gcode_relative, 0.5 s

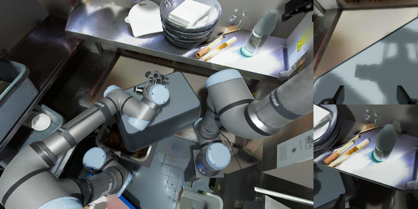R 282 -431 739, 46 1 -89, -2 -100 -2, 88. L 334 50 285, 56 23 -80, -6 -95 -32, 79. Camera -172 -11 1067, 48 0 -88, -2 -100 -1

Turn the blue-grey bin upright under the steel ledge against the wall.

T2 G91 G1 X-89.4 Y-64.3 Z-16.6 A12.6 B-9.7 C-23.1 S87.6
